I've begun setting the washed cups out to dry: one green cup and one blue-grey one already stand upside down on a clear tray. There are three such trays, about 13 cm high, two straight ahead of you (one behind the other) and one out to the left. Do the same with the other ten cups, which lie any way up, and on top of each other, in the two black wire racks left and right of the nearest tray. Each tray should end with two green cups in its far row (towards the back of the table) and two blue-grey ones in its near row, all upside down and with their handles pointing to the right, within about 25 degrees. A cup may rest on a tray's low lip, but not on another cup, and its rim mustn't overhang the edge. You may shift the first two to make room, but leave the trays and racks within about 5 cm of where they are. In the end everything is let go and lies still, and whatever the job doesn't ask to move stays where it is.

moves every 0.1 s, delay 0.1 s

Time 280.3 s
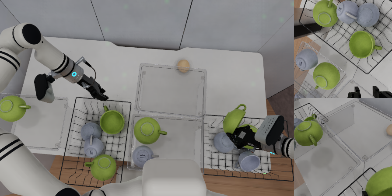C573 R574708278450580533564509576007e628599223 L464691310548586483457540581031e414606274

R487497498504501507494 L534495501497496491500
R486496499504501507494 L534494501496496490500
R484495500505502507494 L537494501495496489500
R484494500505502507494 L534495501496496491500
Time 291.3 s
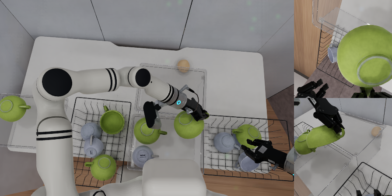C573 R587701268449574544575515564027e626596204 L553695292573566484481543589011e450612290

R509503498498501498500 L499501501503502502490
R508504497497501498500 L499501500503501501490
R508503498497500498500 L500501500503501501490
R508503499498500498500 L500501501503501501490
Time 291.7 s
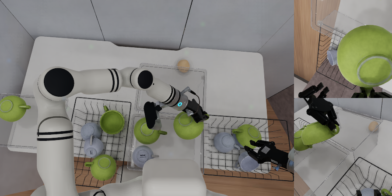C573 R590702267451577541577515562027e625594206 L553696291571568484483540590011e451610290

R505502499 L500500503
R503501499 L499500503
R502501499 L499500503
R502501499 L499500503
L500500503
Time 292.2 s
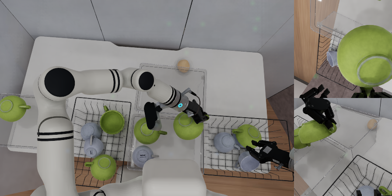C573 R592703267452578541577515562027e625594206 L553696291571569484483538591011e452609290

L500500504
L500500503
L499500503
L499500503
L499500504
L500500503
L500500503
L500500503
L500501503
L499501503
L499500502
L500500502
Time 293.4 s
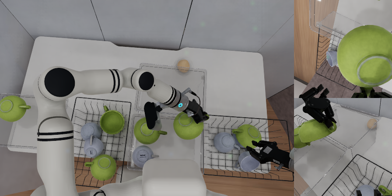C573 R592703267452578540577515562027e625594207 L553696291571569485483538591011e452608289

L500500502
L499500502
L499500502
L500500502
L500501502
L499501502
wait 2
R507503498497501498500 L500502497504504503490
R515507495493502495500 L500504493508507505490
R521509496491502492500 L502503489509509506490
R522510497491502491500 L501504488509509506490
R517508499493501492500 L501503489509509506490
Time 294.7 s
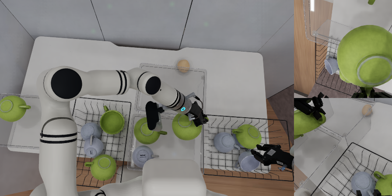C573 R599707263460586532581517557027e624592209 L552697288564575485489527596011e458604288

R512506500494501493500 L501503489509510506490
R512508499493502492500 L502503490509510506490
R513509498493502491500 L501504489508510506490
R510507501494501491500 L501504489508510506490
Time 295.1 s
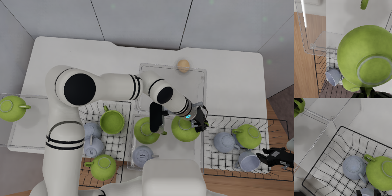C573 R606711260471593522585514550027e624590213 L553699284556582487500515599011e466598284

R508506501495501492500 L501504489508510506490
R508507502496501492500 L501507489508511506490
R510509500494503491500 L501510489508511506490
R509509500494503490500 L501516492506509505490
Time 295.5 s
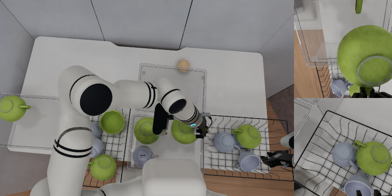C573 R611715257485598513590508542027e624590217 L553701279546588489514506599011e474594280

R507508503495501491500 L501518494505506504490
R502505504498499495500 L500514497503504503490
R501504503498500497500 L501511498502502501490
R503505498497502497500 L501511501
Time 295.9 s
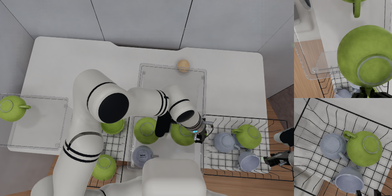C573 R616718256497600506593501537027e624591222 L553707277541591490521501598011e481595278

R502505500498501497500 L500511500
R501504500498501498500 L500509500500501501490
R500503500498501498500 L500508502
R502503499498502498500 L500508502
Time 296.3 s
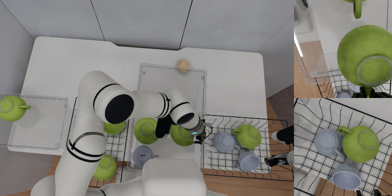C573 R618720255502600502594497533027e625593225 L553711277540591490522501598011e483598278

R501503499498501498500 L500508501
R501503499 L500507501501501500490
R499502500 L500504501
L500502502
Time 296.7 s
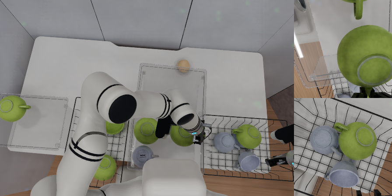C573 R619721255504600500595496532027e625594226 L553714276540591490523501597011e483599279

hold
hold
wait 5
R501515500 L499503500
R501530500 L499506500
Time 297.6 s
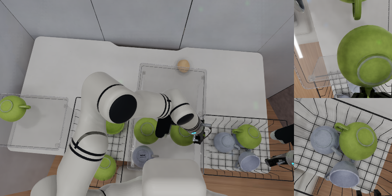C573 R619722255504600500595496532027e626595226 L553714277540591490523500597011e483600279

R499537499501500501500 L498507499
R497535500 L498509500
R497531498501499501500 L498509500
R497520500 L498506500
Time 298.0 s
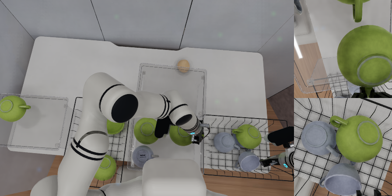C573 R620735255504600502595495532027e629605231 L552717277540591490523500597011e484602279

R498516499 L500504499
R500515501 L500504500
R499515499 L500504500
R499512499 L500503500
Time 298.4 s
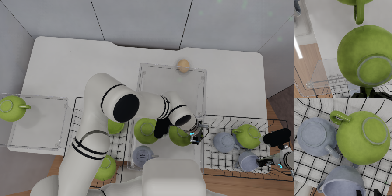C573 R620742255504600502594496533027e630611232 L552719277540591490523500597011e484603280

R499510499 L500503500
R500508500 L500503500
R500508500 L500503500
R501508500 L500502500
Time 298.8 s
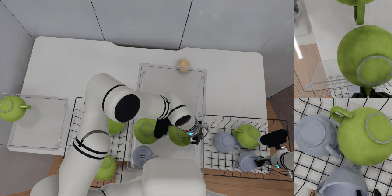C573 R619746255504600502594496533027e631615233 L552720277540591490523500597011e485604280

R500508500 L500502500
R500505500 L500502500
R500502500500500500473
R501501501500500500473
